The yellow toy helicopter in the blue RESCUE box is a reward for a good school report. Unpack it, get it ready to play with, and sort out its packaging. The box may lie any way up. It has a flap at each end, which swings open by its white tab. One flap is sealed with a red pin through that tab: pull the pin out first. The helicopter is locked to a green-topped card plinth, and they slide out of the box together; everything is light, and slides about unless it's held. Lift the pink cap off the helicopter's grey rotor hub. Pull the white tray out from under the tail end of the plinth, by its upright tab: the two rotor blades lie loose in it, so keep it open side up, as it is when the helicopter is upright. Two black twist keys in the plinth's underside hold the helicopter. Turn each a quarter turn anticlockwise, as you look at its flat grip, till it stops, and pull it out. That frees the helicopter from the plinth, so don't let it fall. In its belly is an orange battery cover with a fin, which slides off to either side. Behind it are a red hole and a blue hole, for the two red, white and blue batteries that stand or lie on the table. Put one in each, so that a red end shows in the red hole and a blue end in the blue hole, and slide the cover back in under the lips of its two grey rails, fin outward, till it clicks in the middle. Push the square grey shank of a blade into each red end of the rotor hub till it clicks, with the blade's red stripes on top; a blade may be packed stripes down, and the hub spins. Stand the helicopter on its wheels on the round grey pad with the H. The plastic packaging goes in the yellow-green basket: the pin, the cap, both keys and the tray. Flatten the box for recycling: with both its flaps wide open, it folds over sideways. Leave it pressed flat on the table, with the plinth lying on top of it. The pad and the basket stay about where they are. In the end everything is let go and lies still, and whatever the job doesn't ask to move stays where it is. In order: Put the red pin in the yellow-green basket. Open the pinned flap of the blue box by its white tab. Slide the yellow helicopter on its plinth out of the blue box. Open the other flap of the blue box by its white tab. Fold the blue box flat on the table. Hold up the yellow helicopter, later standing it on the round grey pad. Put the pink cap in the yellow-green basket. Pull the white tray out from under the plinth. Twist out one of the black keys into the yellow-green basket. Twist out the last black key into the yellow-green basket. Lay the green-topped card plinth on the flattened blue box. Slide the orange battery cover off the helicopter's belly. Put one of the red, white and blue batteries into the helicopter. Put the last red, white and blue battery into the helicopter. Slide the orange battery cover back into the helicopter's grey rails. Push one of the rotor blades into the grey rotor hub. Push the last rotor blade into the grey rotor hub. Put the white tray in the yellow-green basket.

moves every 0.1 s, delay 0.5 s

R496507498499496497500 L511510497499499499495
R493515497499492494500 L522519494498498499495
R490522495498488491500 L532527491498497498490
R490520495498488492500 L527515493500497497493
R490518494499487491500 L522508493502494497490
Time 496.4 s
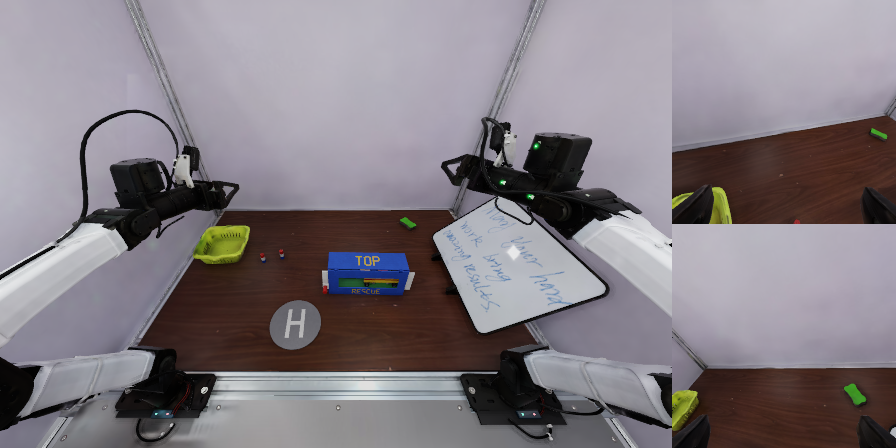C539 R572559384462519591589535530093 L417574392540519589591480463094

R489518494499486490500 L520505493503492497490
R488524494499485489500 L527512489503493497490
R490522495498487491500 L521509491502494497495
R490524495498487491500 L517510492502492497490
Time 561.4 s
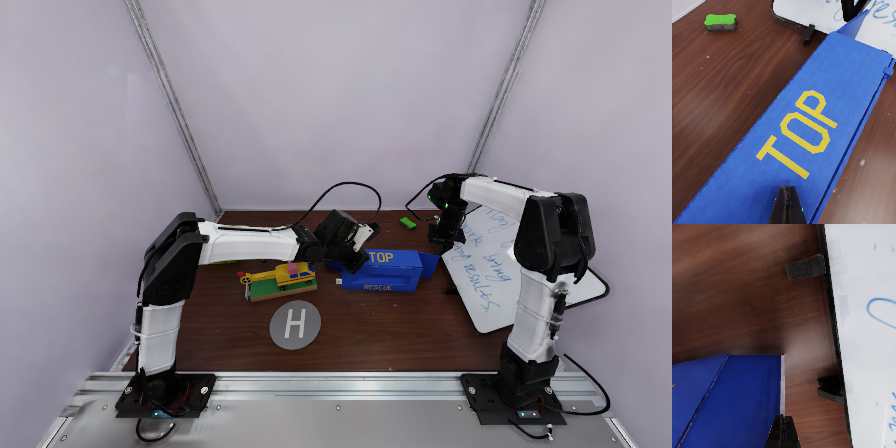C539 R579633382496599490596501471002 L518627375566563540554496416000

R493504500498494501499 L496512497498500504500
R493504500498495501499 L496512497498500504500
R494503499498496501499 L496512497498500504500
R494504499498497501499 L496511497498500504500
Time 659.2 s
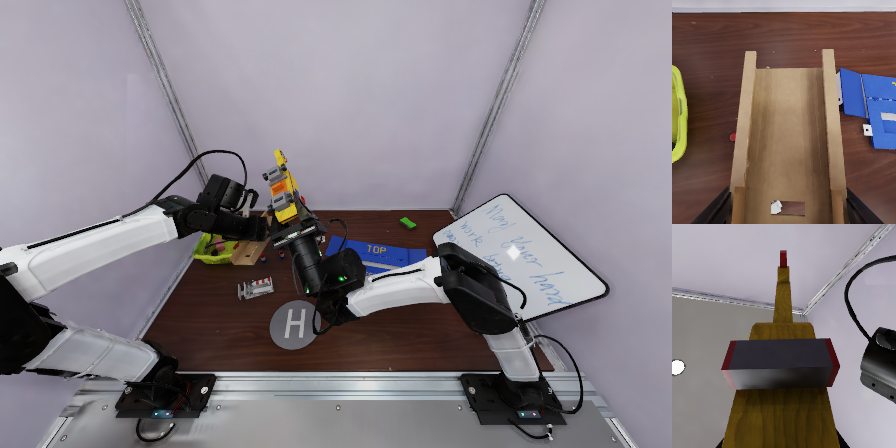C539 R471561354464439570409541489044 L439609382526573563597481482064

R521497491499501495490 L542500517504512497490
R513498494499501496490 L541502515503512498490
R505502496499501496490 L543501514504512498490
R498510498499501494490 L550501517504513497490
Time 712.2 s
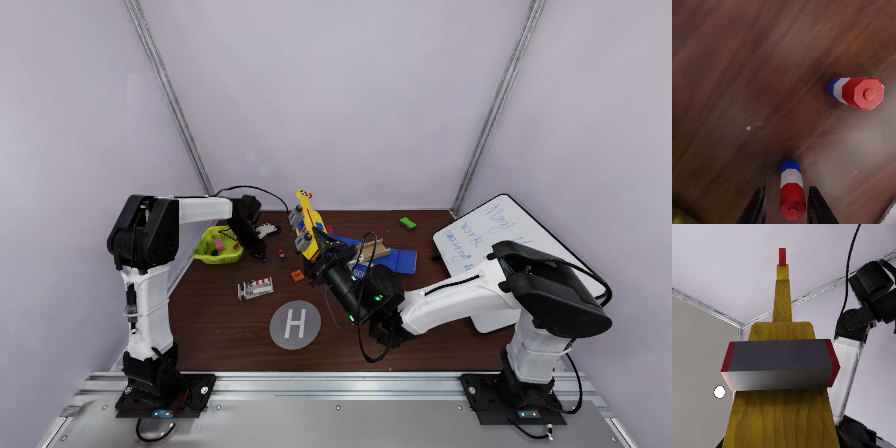C539 R483581347443466574443582494044 L425652401515598514571499429025

L501500500500501500494
L501500500500501500495
L501500500500501500495
R486499505499501502490 L501500500500501500506
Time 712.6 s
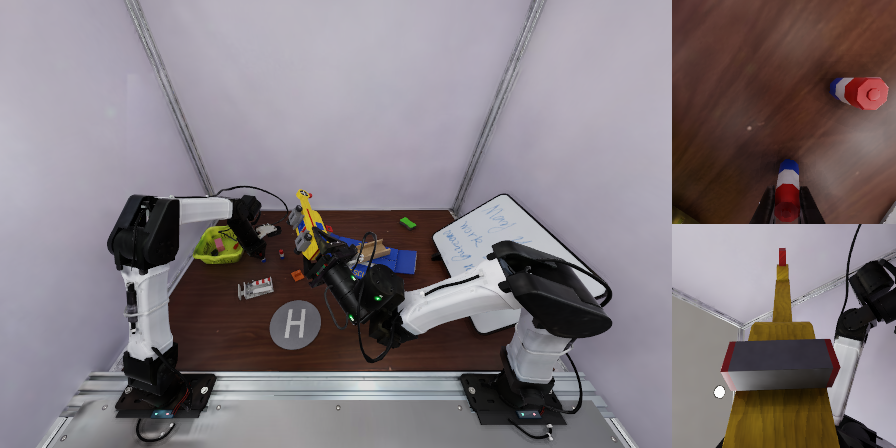C539 R483581347443466574443582494044 L425652401515598514571499430015

R472499510499503504490
R459498515498504507490
R463503514498504506490
R465512516497505505490 L501491500
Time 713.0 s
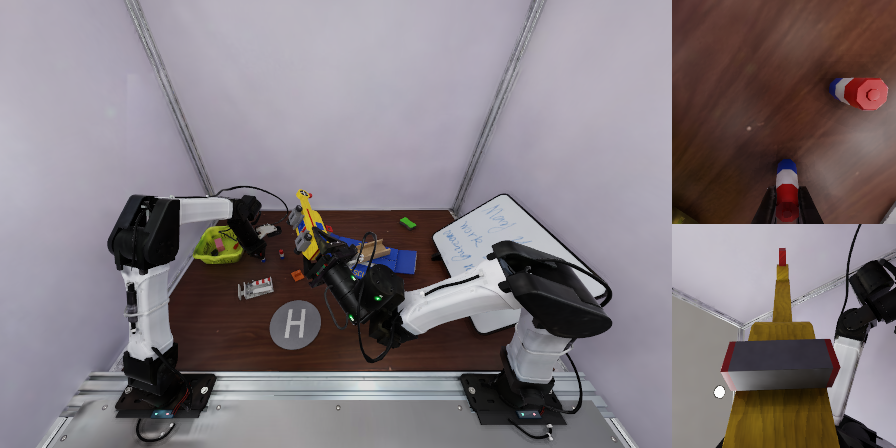C539 R483581347443466574443582494044 L425652401515598514571499429014

R466513518496506506490 L501483499
R461511520496506509490 L501475499
R461517522496507510490 L496464496501497498500
R463525523496507510490 L491456491502493496500
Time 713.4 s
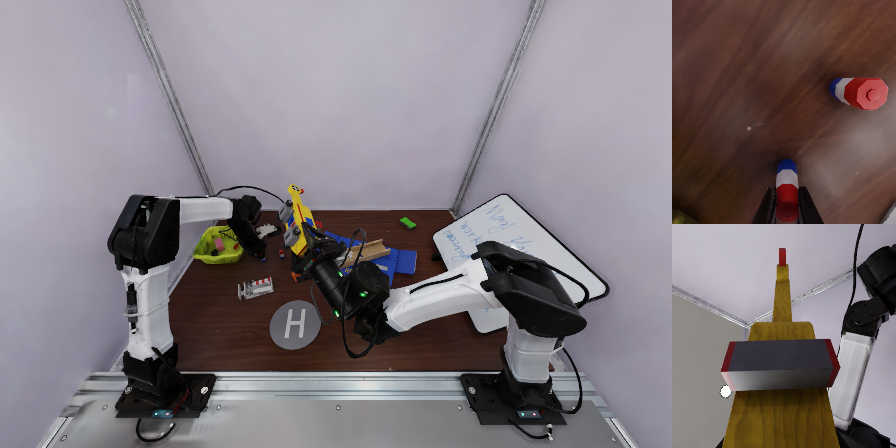C539 R475579349445463575439579495044 L425652401515598514571499429014

R469526522496507509490 L489454488503492495500
R475528521495506509490 L486445484505488493500
R481527520495506510490 L484443480506485491500
R483525521496506511490 L480446474504483490500
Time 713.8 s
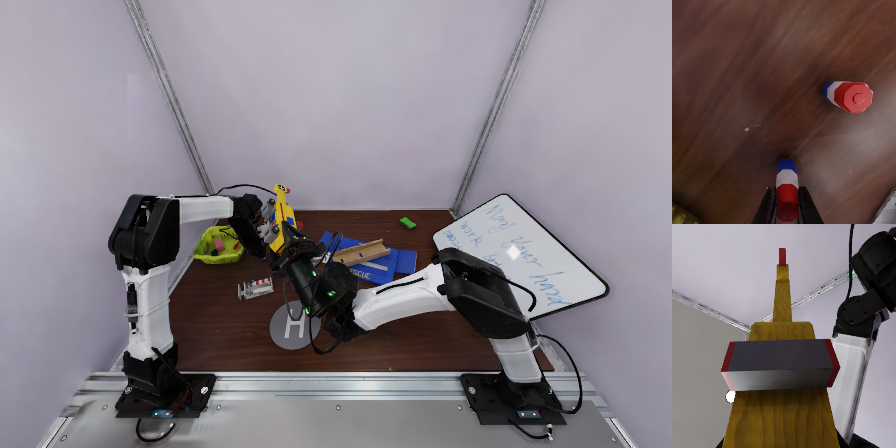C539 R463581353450460577434575496044 L426650401515598514570499429014

R489521517496505509490 L483459478502485491500
R492524516496504507490 L485460478502485490500
R495525515496504507490 L487461476502485489500
R494523515497504509490 L486458470502484487500
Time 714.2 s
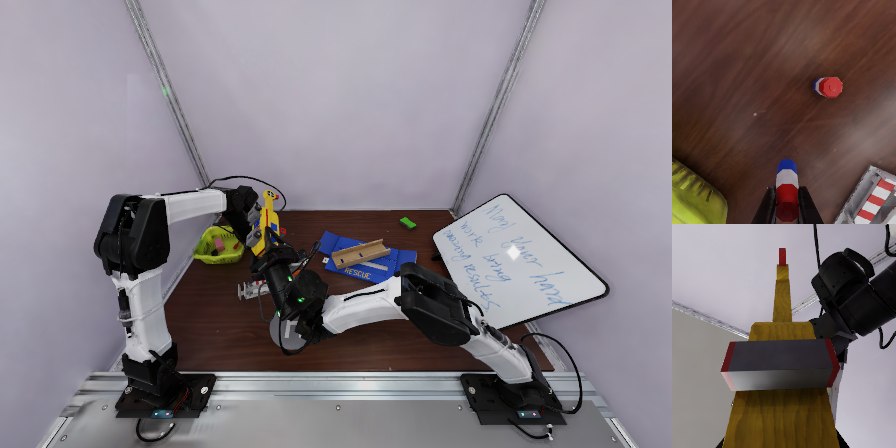C539 R452589357456458580429571498044 L425640399517597518573500432014

R495521513497504507490 L487461475502486489500
R498519511497503504490 L489459475503486487500
R501513508498502502490 L491461473502487486500
R503505507498501503490 L491459469501486484500
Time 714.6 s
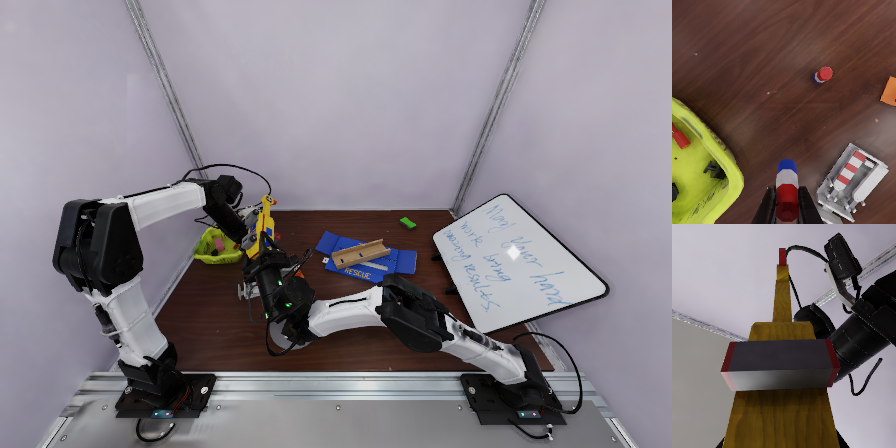C539 R447594360461457582425566499044 L421629395520595525580499440014

R502503507499501503490 L492466474501488487500
R502503507499501503490 L496464472501489485500
R502503506 L500465470500489484500
R501506505 L500462466499488481500
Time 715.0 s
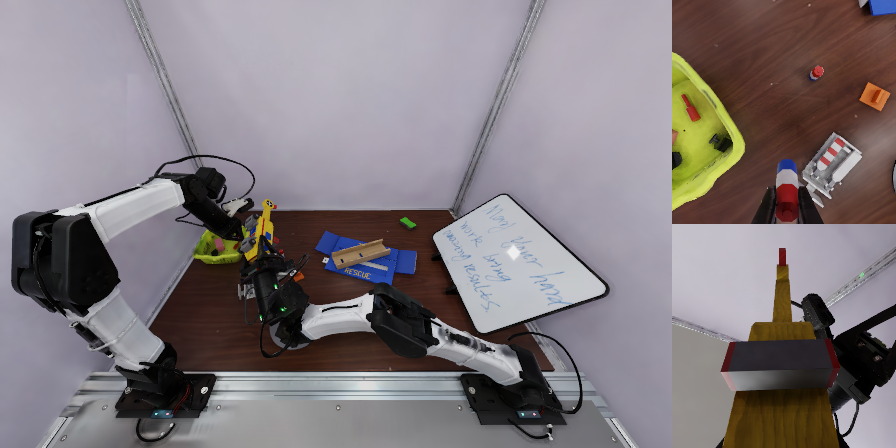C539 R445599362466456583422562501044 L417618388525592531586494450014

R500507502 L504457463499489479500
R499505500 L509456462498490478500
R499502498 L514458464497492477500
R500498498 L519457468495493478500
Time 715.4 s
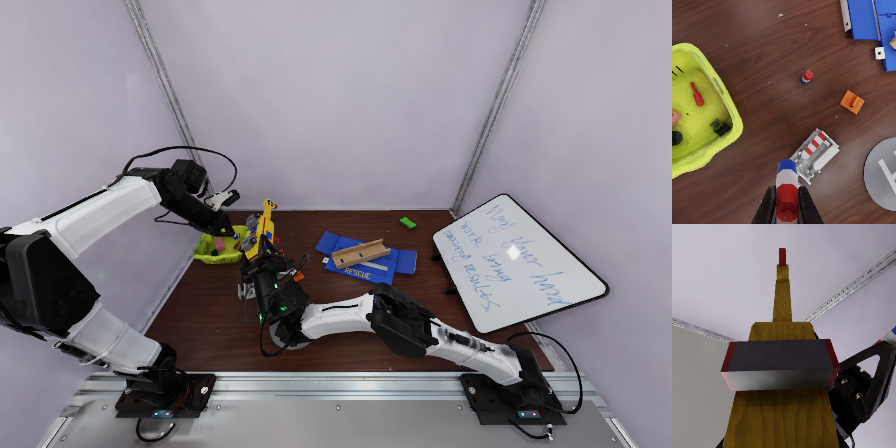C539 R446599362468456584420560501044 L415609382531588537590486458014

R500497498 L523453471495493478500
R500498498 L525453474494494479500
R500498498 L522462477495496482500
R500498498 L524471480495497485500
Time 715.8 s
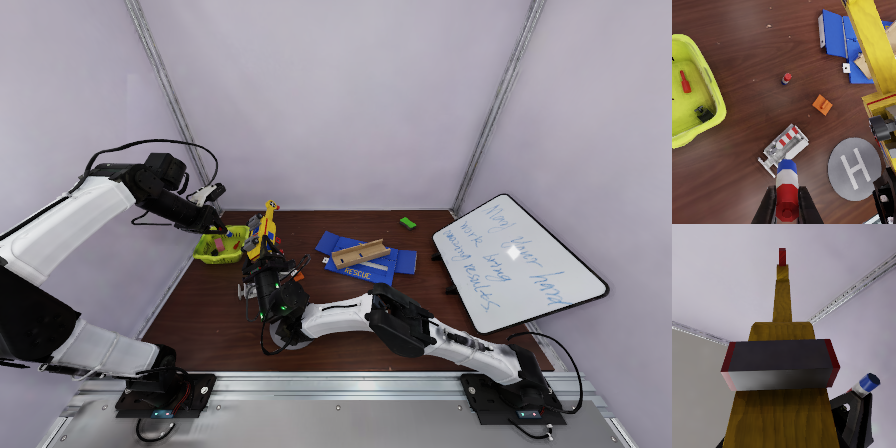C539 R446601364468457584420560501044 L416599373540583539590472466014

R499498498 L523478483495497487500
R499499498 L523480486496497489500
R499499499 L518485491499497491500
L513489495501497492500
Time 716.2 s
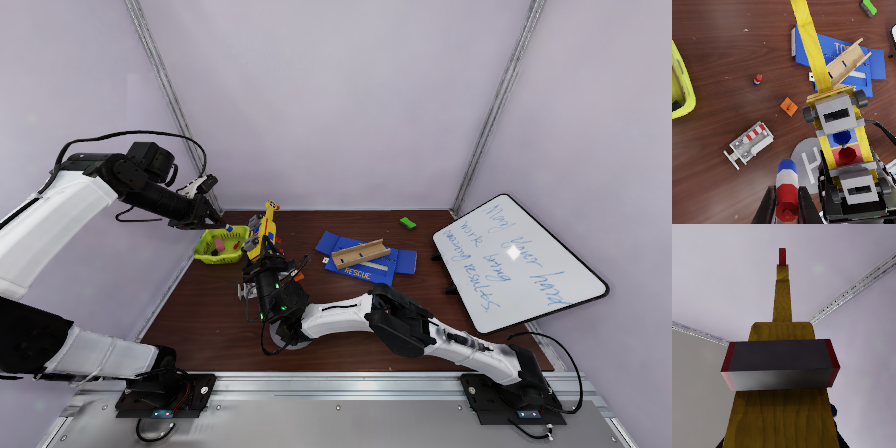C539 R446601364468457584420560501044 L421589367551577539586457473014

L509492498502497494500
L508496499503498495500
L507497501503498496500
L506499501504498496500
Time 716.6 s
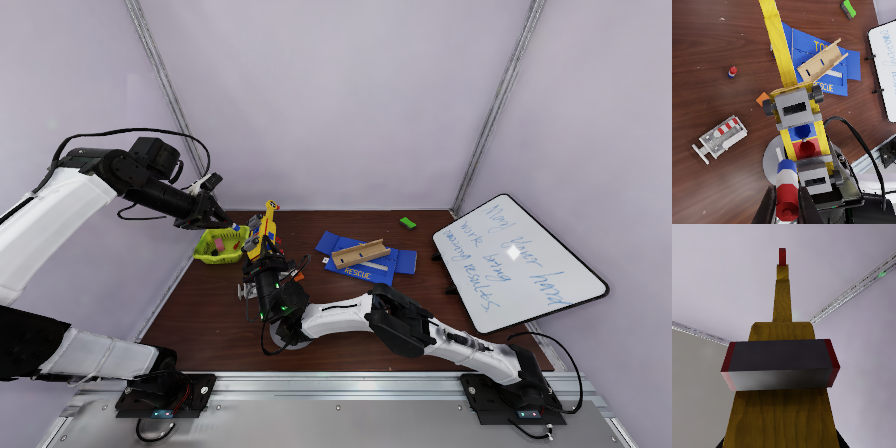C539 R446601364469457584420560501044 L427587364556575535583449477014

L505498502504498497500
L503495502505498497500
L501492502505498497500
L499492502505498498500
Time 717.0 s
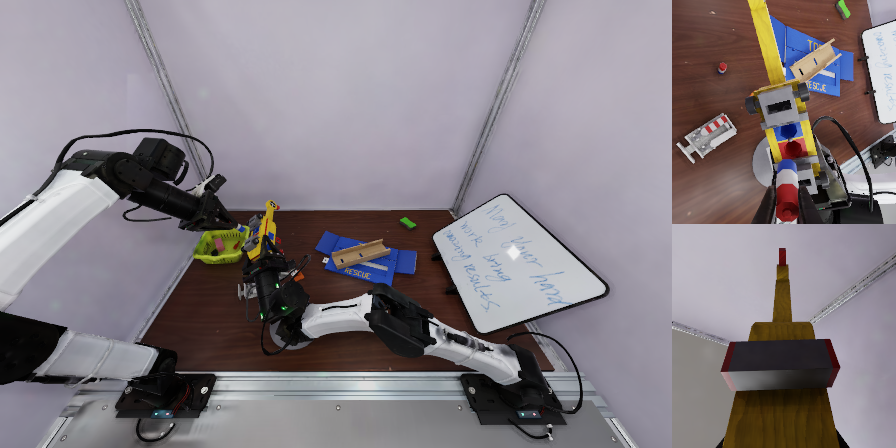C539 R446601364469457584420560501044 L431587362558574533581446479014

L498492501504498498500
L498492501504498498500
L498492501504498498500
L498493500503498498500
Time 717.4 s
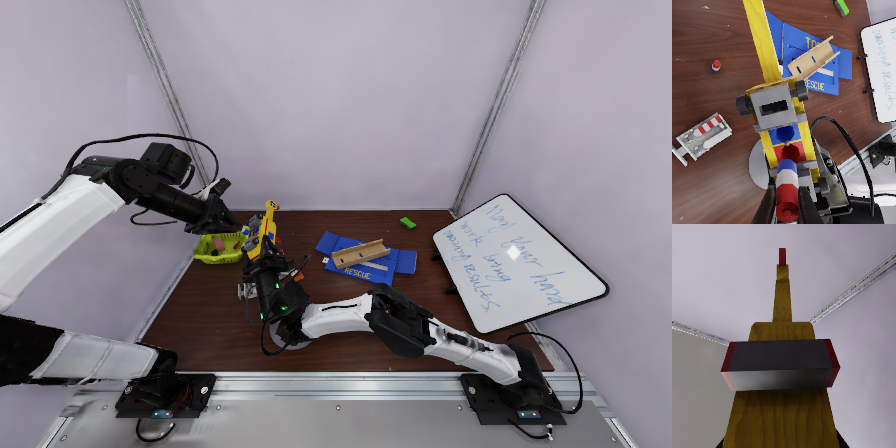C539 R446601364469457584420560501044 L433589362559574533581445479014

L498495500502498499500
L498498501
L499501502
L499502502
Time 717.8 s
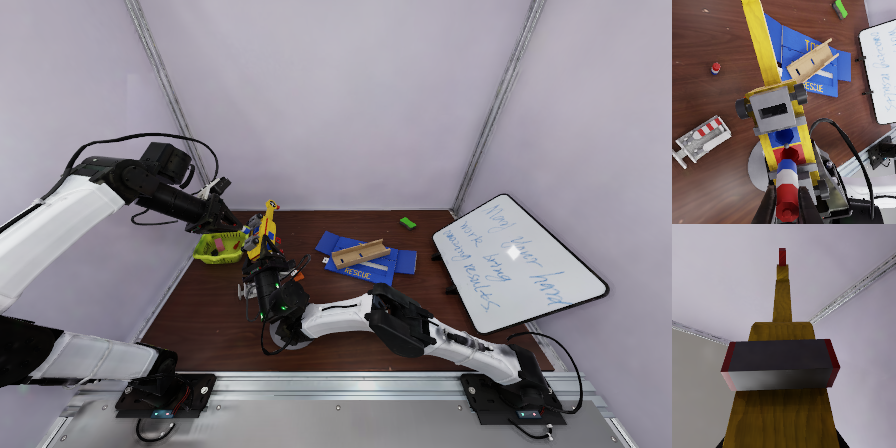C539 R446600364469456584420560501044 L433589363559573533580444479014

L499502501
hold
hold
hold
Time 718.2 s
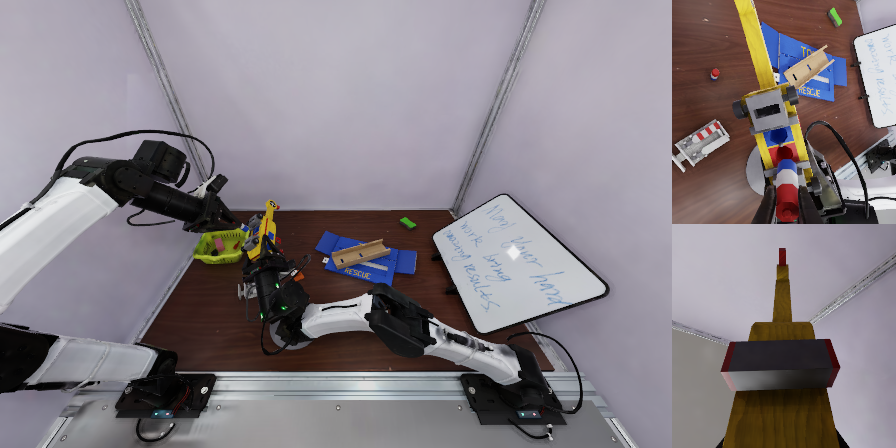C539 R446600364469456584420560501044 L433587362560571537580444478014

hold
L500502500497497500504
L500502500495494499500
L500502499493491498500
L500502499491490498500
L500502498491490498500
L501502497490490498500
L502501495490490498500
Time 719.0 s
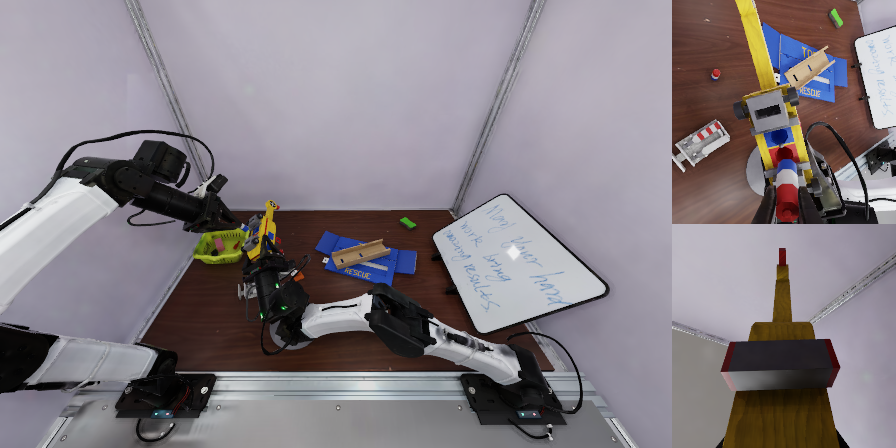C539 R446601364469457584420560501044 L433587363560571537580444480014

L502501494490490498500
L502500494492492499500
L502499495495495499500
L504501496497498500500
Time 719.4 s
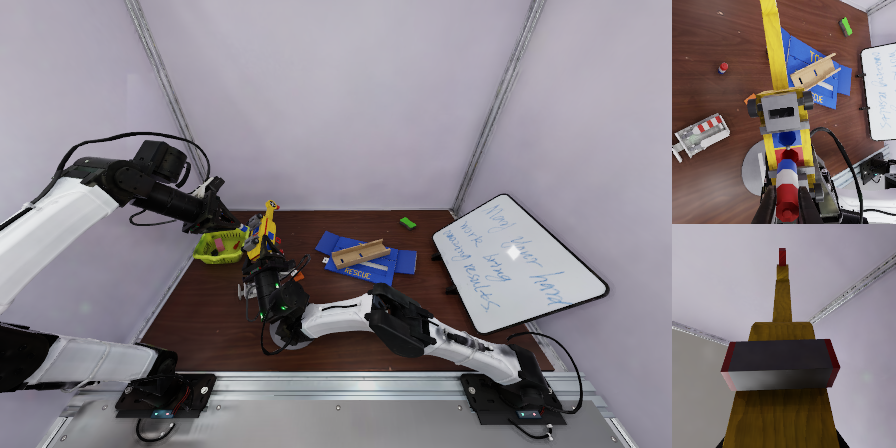C539 R446601364469457584420560501044 L432588363557573538581441491014

L507503497
L509506497
L510509499
L509509500
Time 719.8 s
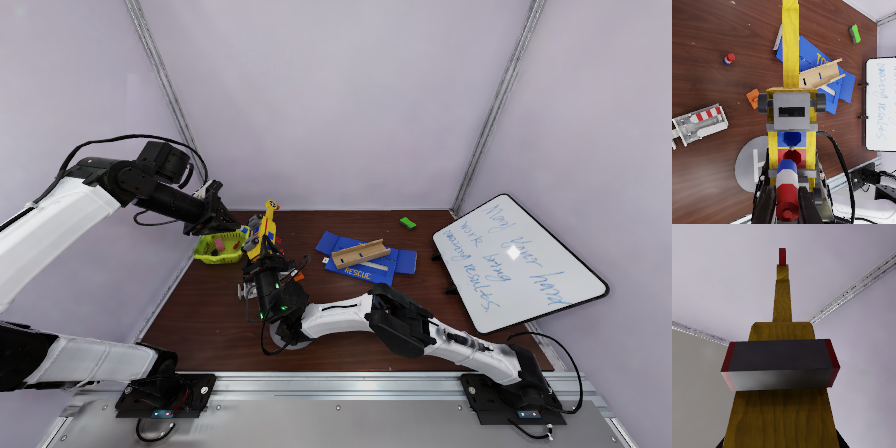C539 R446601364469457584420560501044 L432589362555575538580440503014

L509506502
L508503502
L507499501
L505497500
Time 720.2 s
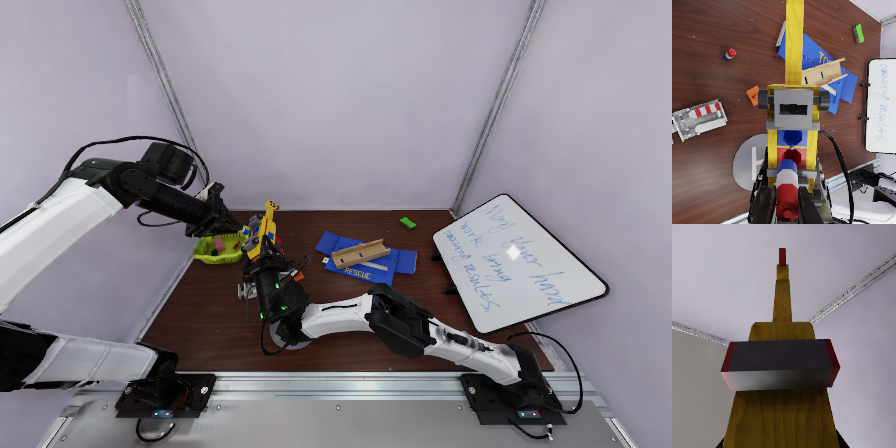C539 R446601364469457584420560501044 L433591362554576537580440506014

L504497499
L504497499
L504499499
L504500499
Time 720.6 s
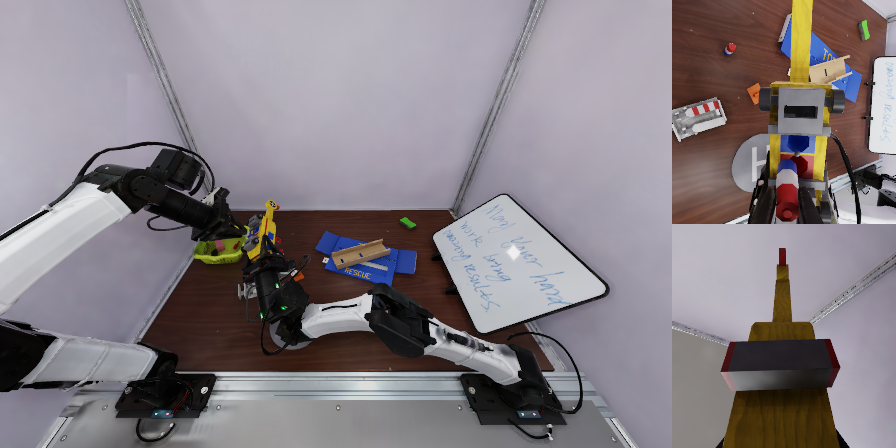C539 R446601364469457584420560501044 L435594362554576536580441507014

L504501499
L504501500
L505502500
L506503500
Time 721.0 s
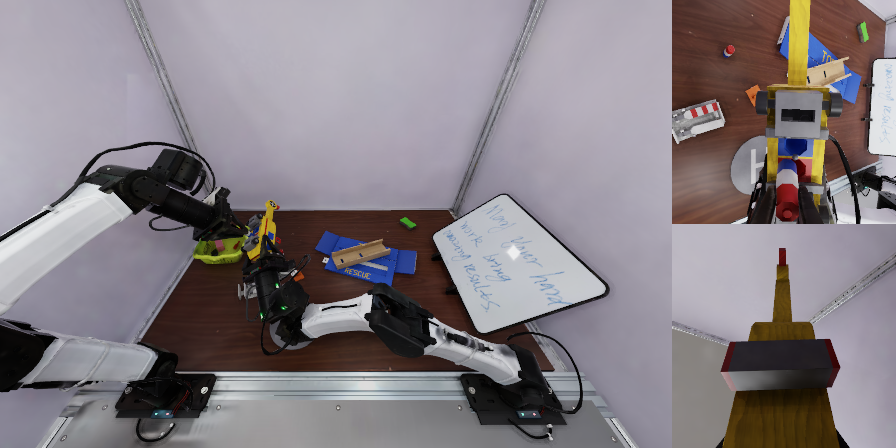C539 R446601364469457584420560501044 L436594362554576537580440506014

L505503499
L504503498
R499499498 L504503497
R499499498 L504503497
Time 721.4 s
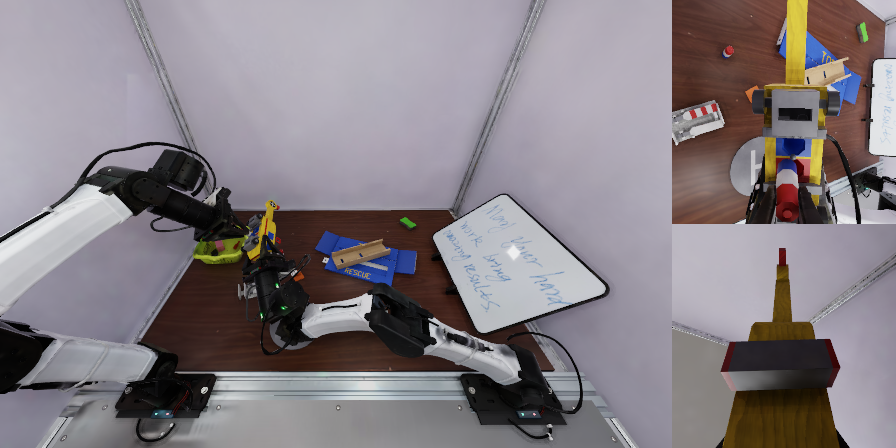C539 R446601364469457584420560501044 L436594362553576537580441506014

R500499498 L504503497
R500499498 L503503497
R499499498 L503503497
R499498498 L503502497
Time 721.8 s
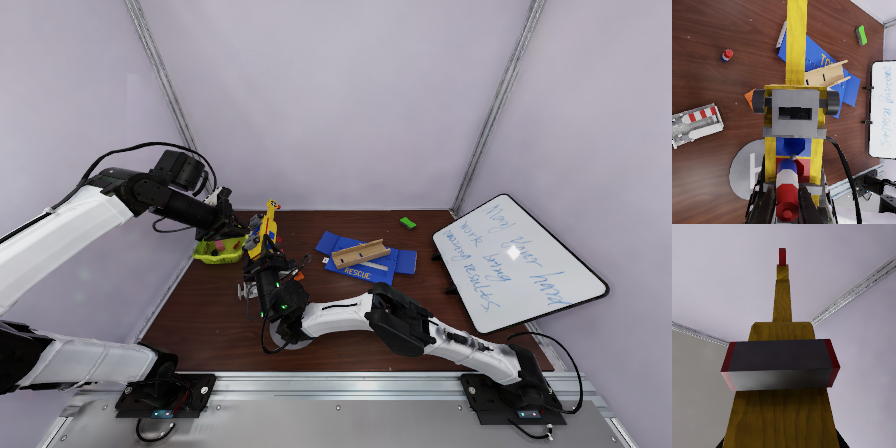C539 R446601365469457585420560501044 L436594363553575539580440506014

R499498498 L503502497
R499498498 L502502497
R499498498 L502502497
R499498498 L502502497
R499499498 L502502497
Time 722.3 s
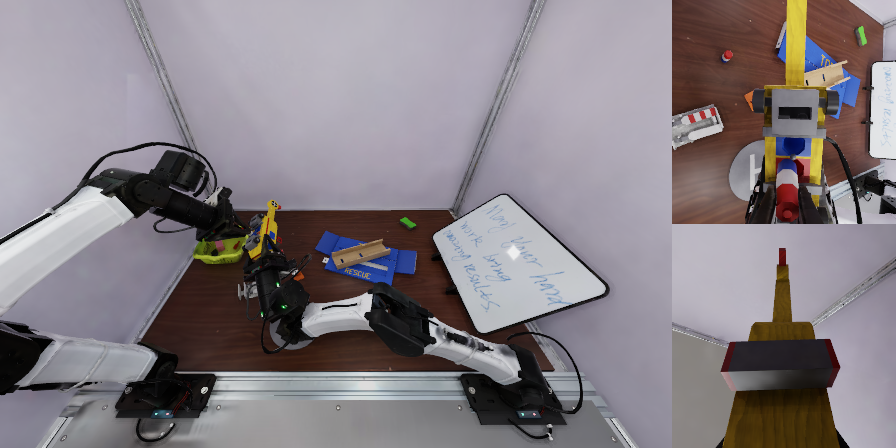C539 R447601365470457585420560502044 L437594363553575539580441505014

R499498498 L502502497
R499498498 L502502497
R499499498 L502502497
R499499498 L502500498498502498500
R499499498 L502498498498503498500
R499499498 L502496498498503497500
R499498498 L501494498498504497500
R499497498 L501493498498504496500
R499497498 L501492498499504497500
R499497498 L501493498500503497500
R498497499 L501493498500503498500
R498498499 L502494498500503498500
R498498499 L503496498500503498500
R498498499 L503497499501502498500
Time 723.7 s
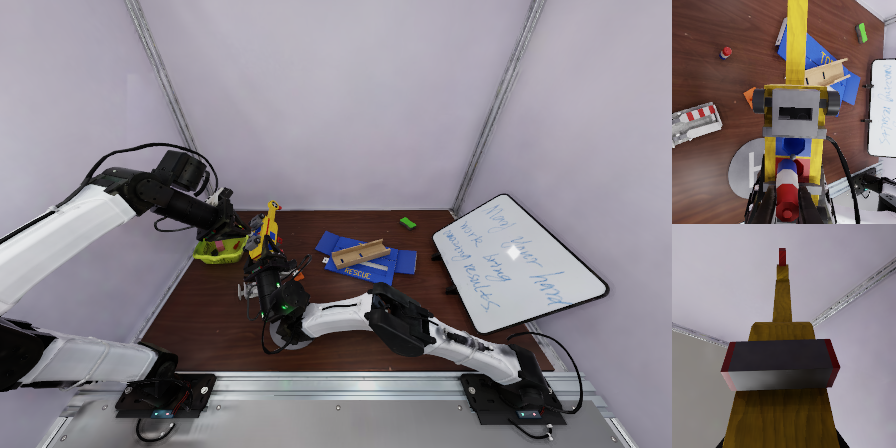C539 R447601365470457585420560502044 L437594363554576537580440506014

R498498499 L504499500
R498498499 L504500500
R498498499 L505501501
R499498499 L505501501
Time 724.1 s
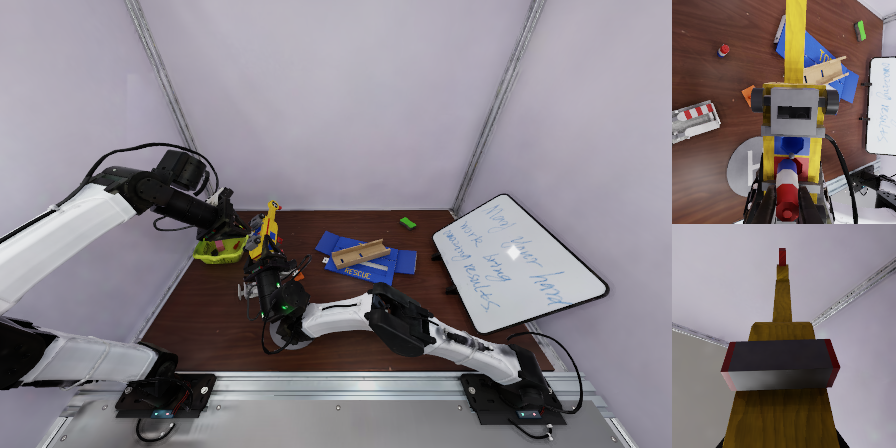C539 R447601365470457585420560502044 L437594363555575536579440506014

R499498499 L505501501
R499498499 L505501501
R499498499 L505501501
R498498499 L505501501
R499498499 L505501501
R499498499 L505501501
R499498499 L505501501
R499498499 L505501501
R499498499 L505501501
R499498499 L505501501
R499498499 L505501501
R499498499 L505501501
R499498499 L505501501
R499498499 L505501501
R499498499 L505501501
R499498499 L506500501
R499498499 L506500500
R499498499 L506500500
R499498499 L506500500
R499498499 L506500500
R499498499 L506500501
R499498499 L506500500
R499498499 L506500500
R499498499 L506500500
R499498499 L506500501
R499498499 L506500500
R499498499 L506500500
R499498499 L506500500
L506499501
R504502506497503500490 L502494505503500498500
R504502506497503500490 L502494505503500498500
R504502506497503500490 L502494505503500499500
R504502506498503500490 L502494505503500499500
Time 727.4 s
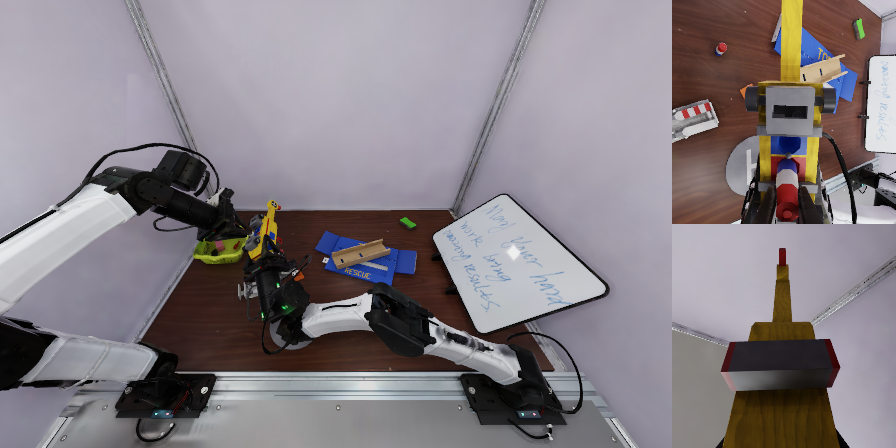C539 R446601364468456584420560501044 L438595362556576534579439505014

R504502506498503500490 L502496504504499498500
R504502506498503500490 L502498503504498498500
R504502506498503500490 L502500502505497498500
R503502504498502500490 L502502501505497499500
R503501504 L503503499504497499500
R504500504 L503504498503497500500
R503500503 L503504498
R503499503 L503504498
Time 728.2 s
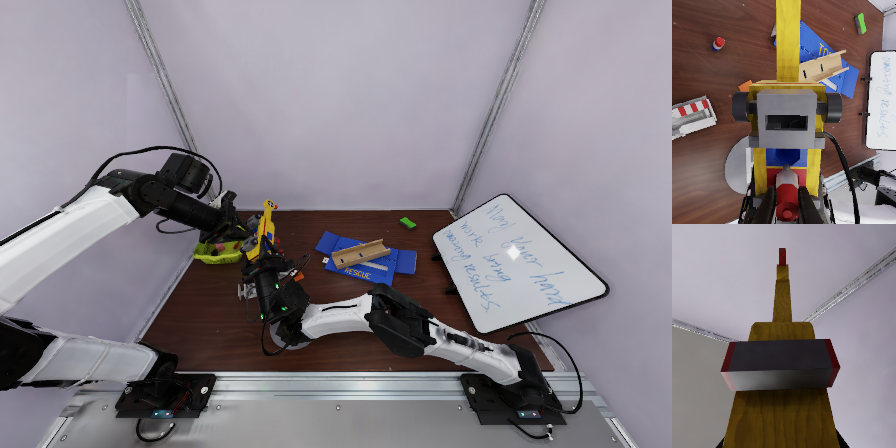C539 R445600363467456583420560500044 L438596362556575534579439505014

R503499503 L503504497
R502499503 L502504497
R502499503 L502504497499500500514
R502499502 L502504497499500500509
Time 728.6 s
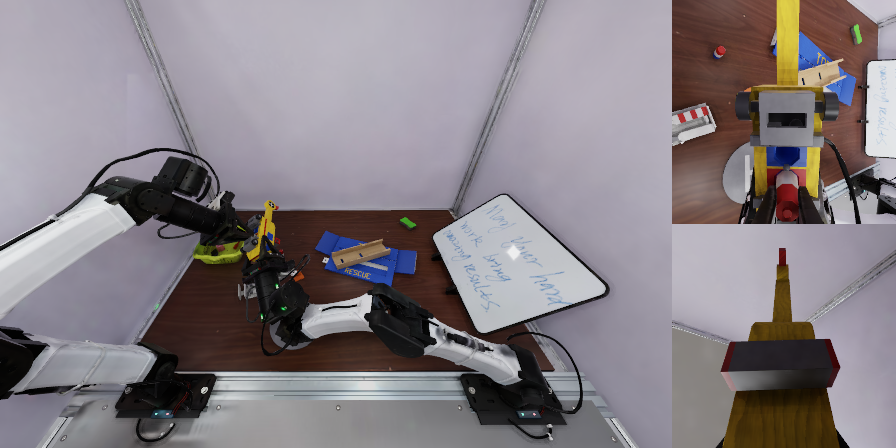C539 R446601364468456584420560501044 L438596363556573539578438505014

R502499502 L502504496499500500507
R503498502 L498505495
R503497502 L498505495
R503497502 L498505495
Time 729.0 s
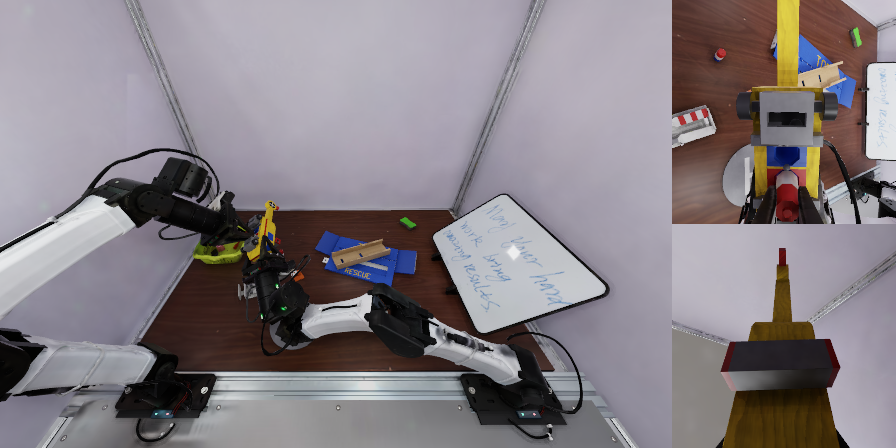C539 R446601364468457584420560501044 L439596363555573541578438505015

R503498502 L498505495
R502498501 L498505495
R502498500 L492497493
R502498500 L486489491
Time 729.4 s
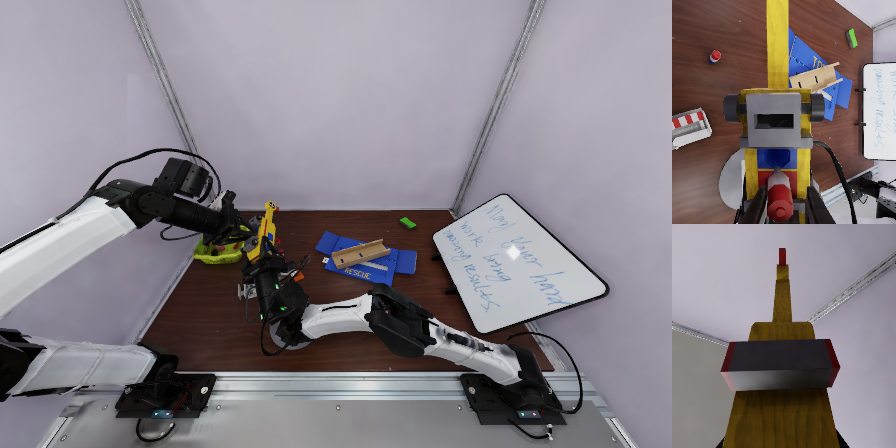C539 R446601364468457585421561501044 L440596363556572541578437503024

R502498500 L480482489497500502500
R502498500 L475475488
R503502503 L478479492
R504508505498503499490 L481488496501499504500
R503512505498503499490 L484497500501498505500
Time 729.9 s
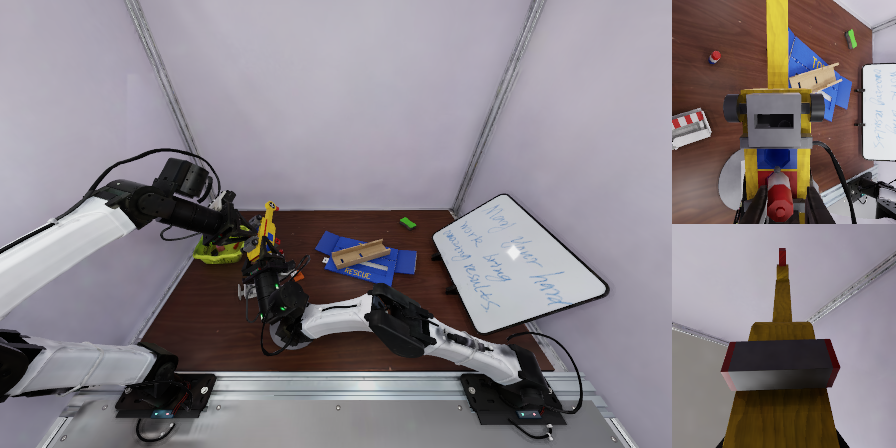C539 R446601364468457585421561500044 L440596363556571542577437503024

R503511505498503499490 L484497504502497505500
R503510505498503499490 L484496506503496505500
R503509505498503499490 L484496508504496505500
R502509504 L486496508504496505500
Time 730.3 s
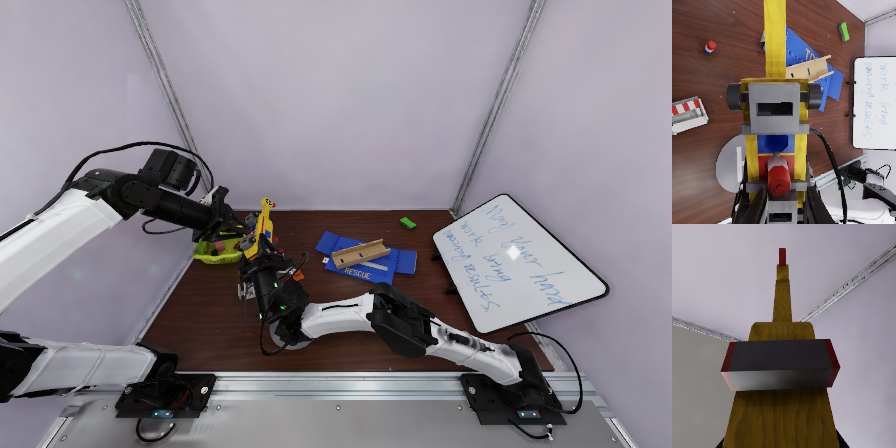C539 R445598362466455583420559500044 L438591360560571538575434504024

R501508502 L489497506504497505500
R500507501 L493499504503498504500
R499507500 L496501503501498503500
R498506499 L497501502
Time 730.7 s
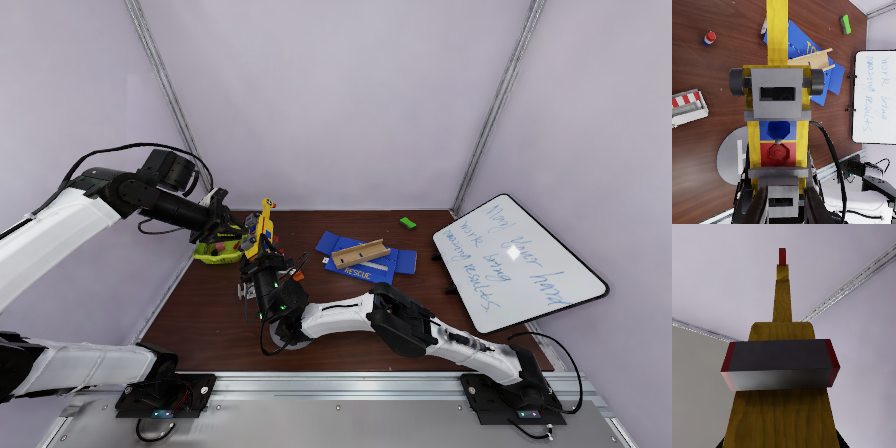C539 R445598363467456583420560500044 L437591358560572535575435505024

R498506499
R498506499
R498506499
R498506499
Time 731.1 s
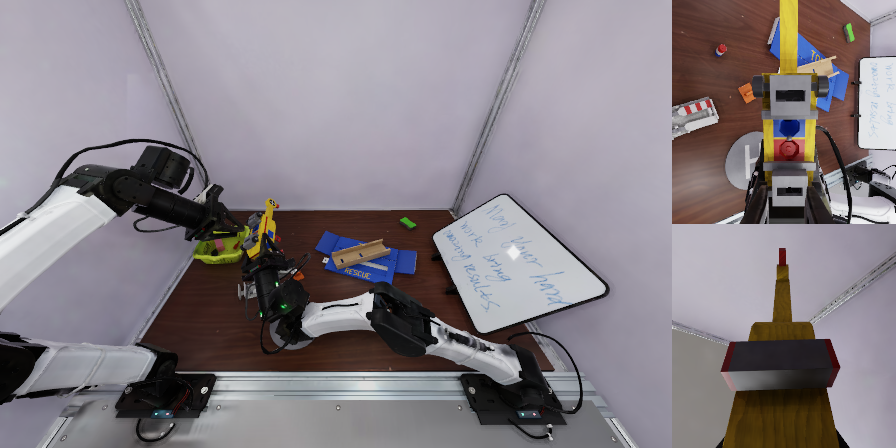C539 R446599364469457585420559501044 L434590359557573538578437504024

R498506499
R498505499
R498504499
R499501499
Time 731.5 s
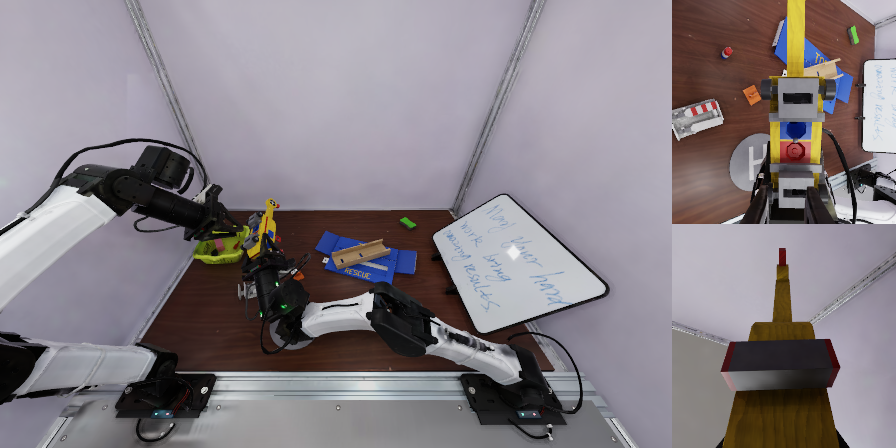C539 R446599364469457585419559501044 L433590360555573539579438505024

hold
hold
hold
hold
hold
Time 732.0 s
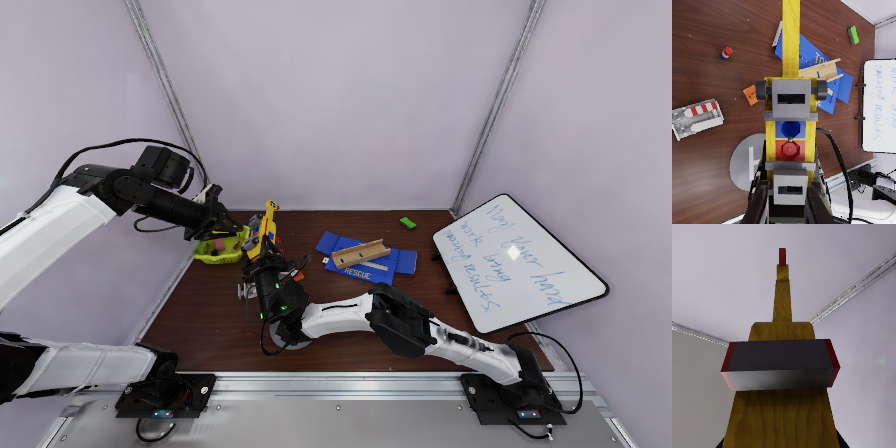C539 R446600364469457585420560501044 L433590360555573539579438505024

R512492501500500501490
R525485504499501502490
R531478505499501503490
R539446504499502509490
R534429503501502516490
R528431502501501517490
R530435501500502516490
R534447500498503510490
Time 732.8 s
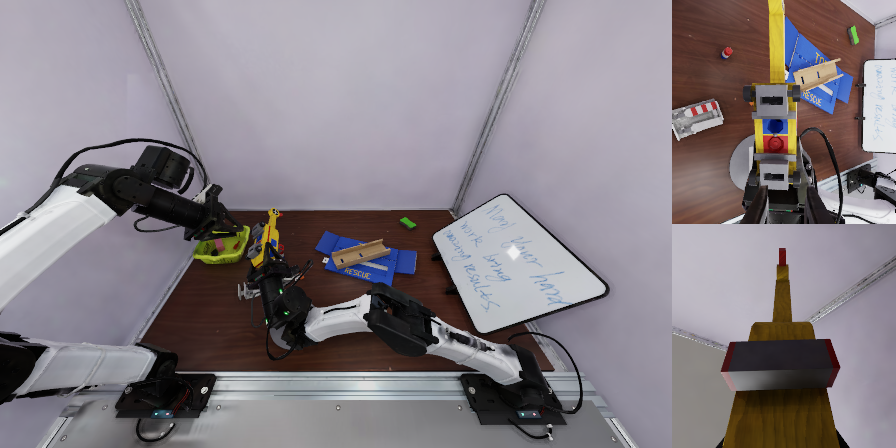C539 R448609364465462586426567500044 L433590360555574539579438505024

R529459502498503507490
R525452490500501508490
R519447478503498508490
R516451471503497506490
